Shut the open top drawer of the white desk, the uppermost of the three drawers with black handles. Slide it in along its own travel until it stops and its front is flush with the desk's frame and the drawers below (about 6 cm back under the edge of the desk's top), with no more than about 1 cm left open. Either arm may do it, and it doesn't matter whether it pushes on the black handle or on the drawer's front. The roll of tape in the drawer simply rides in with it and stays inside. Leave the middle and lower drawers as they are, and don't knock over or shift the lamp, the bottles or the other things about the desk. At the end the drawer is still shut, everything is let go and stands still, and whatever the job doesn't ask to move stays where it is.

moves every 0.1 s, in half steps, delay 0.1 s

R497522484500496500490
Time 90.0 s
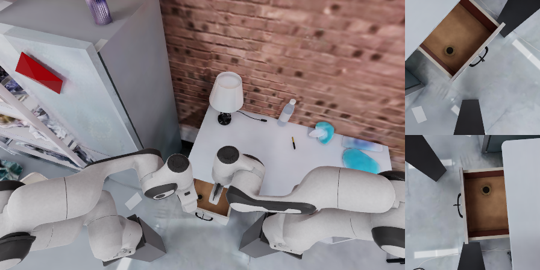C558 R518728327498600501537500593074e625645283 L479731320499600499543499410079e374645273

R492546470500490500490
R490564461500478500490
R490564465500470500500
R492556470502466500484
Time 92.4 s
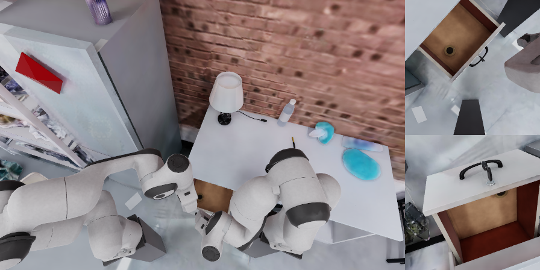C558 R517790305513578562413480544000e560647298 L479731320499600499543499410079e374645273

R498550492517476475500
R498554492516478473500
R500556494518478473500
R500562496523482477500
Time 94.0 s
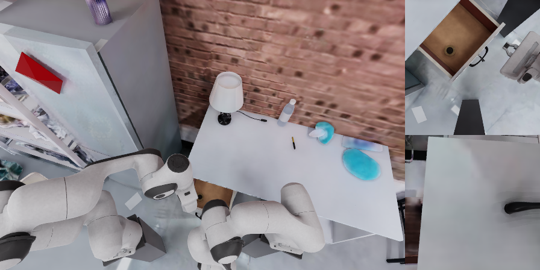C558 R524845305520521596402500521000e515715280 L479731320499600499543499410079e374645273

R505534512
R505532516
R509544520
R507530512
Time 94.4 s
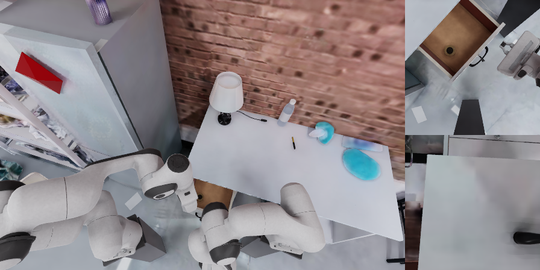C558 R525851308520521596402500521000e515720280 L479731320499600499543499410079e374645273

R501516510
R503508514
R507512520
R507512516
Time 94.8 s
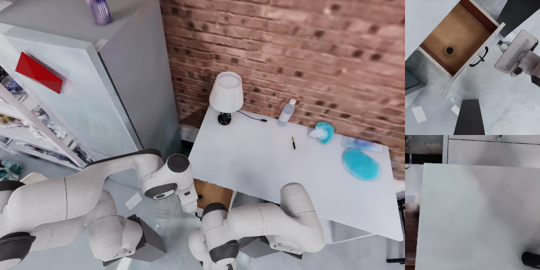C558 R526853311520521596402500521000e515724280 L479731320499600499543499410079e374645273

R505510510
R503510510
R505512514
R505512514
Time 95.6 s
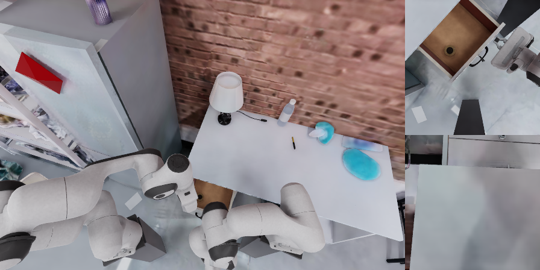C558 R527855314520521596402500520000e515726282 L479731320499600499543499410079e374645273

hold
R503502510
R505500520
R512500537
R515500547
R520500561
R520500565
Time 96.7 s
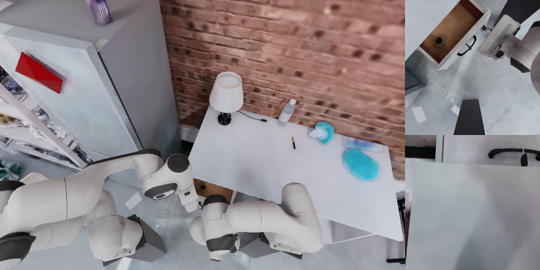C558 R534855336520520596402500520000e514725290 L479731320499600499543499410079e374645273

R520500567
R520498567
R520500567
R520500567
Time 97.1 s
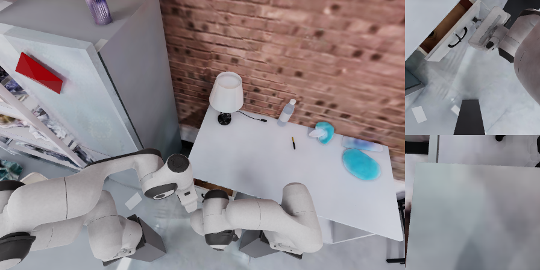C558 R538855349520521596402500521000e514726295 L479731320499600499543499410079e374645273

R520500565
R517500557
R512500541
R510500531
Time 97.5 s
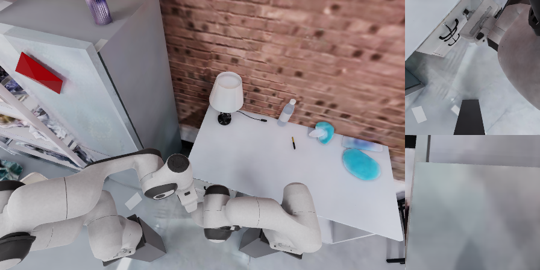C558 R541855360520521596402500521000e514727299 L479731320499600499543499410079e374645273

R508500528
R507500526
R507500524
R505500520
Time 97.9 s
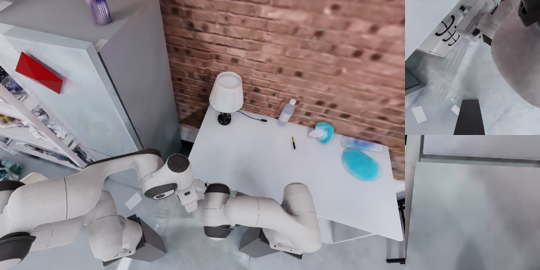C558 R543855364520521596402500520000e514727301 L479731320499600499543499410079e374645273

R503500516
R503500514
R503500512
R503500512
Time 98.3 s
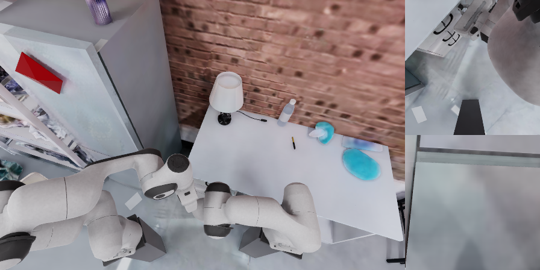C558 R543855366520521596402500520000e515727302 L479731320499600499543499410079e374645273

R503500512
R503500512
R503500512
R503500512
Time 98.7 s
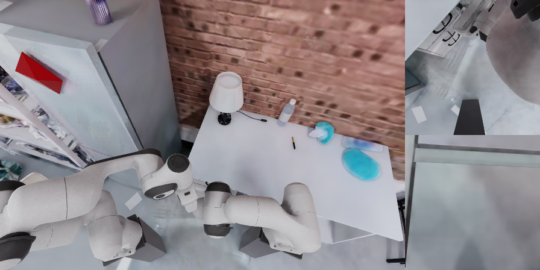C558 R544855367520521596402500520000e515727303 L479731320499600499543499410079e374645273

R503500512e501500516
R503500512e501500516
R503500512
R503500512
R503500512
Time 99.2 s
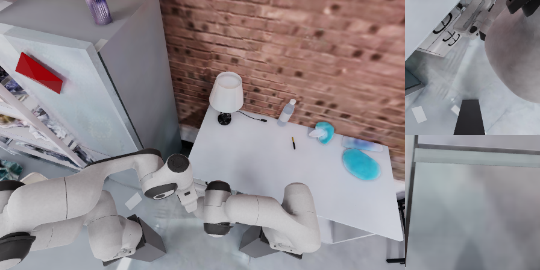C558 R544855367520521596402500520000e515727303 L479731320499600499543499410079e374645273

R503500512
R503500512
R495498488
R490496469
R488494459
R488490461502502498540
R492490472502502498540
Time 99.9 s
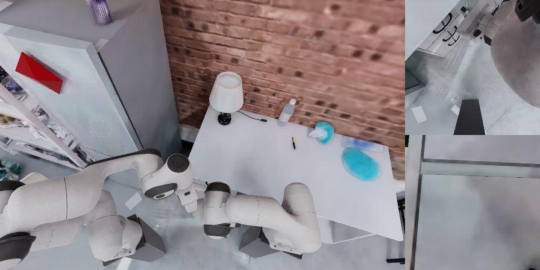C558 R541855360520521596402500520007e514726301 L479731320499600499543499410079e374645273

R493492476502502500540
R495494480500500500540
R497496484500500500533
R497494488500500500522
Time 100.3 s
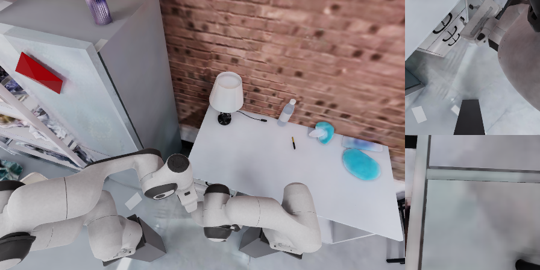C558 R540855356520521596402500520077e514725299 L479731320499600499543499410079e374645273

R495494488
R495494484
R497494484
R497494490
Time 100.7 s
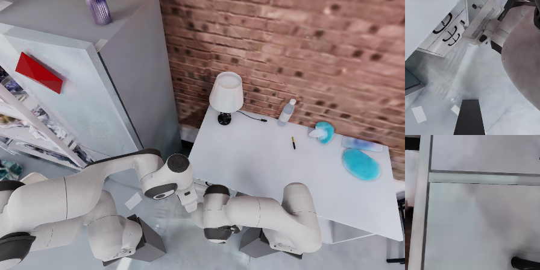C558 R539854354520521596402499520077e514725298 L479731320499600499543499410079e374645273

R500496498
R502496502
hold
hold
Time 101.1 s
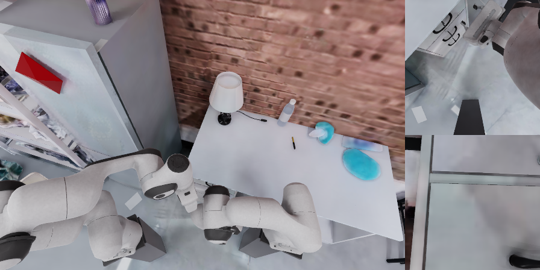C558 R539854353519521596402500520077e514724298 L479731320499600499543499410079e374645273

hold
hold
hold
hold
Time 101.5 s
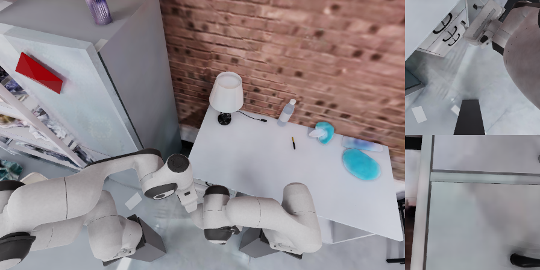C558 R539854353520521596402500520077e514724298 L479731320499600499543499410079e374645273

hold
hold
hold
hold
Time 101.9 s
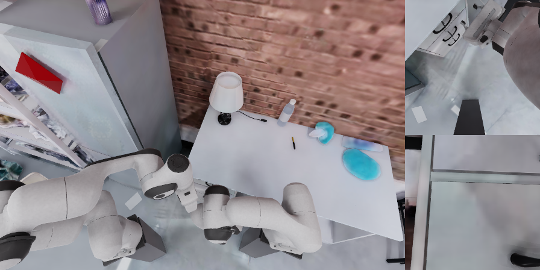C558 R539854353520521596402500520077e514724298 L479731320499600499543499410079e374645273

hold
hold
hold
hold
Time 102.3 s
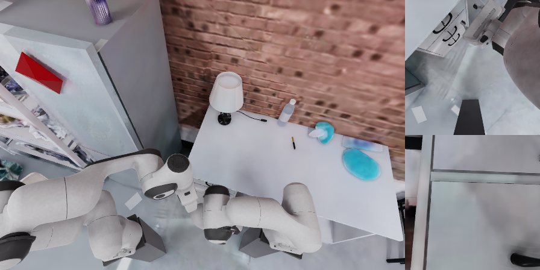C558 R539854353520521596402500520077e514724298 L479731320499600499543499410079e374645273

done
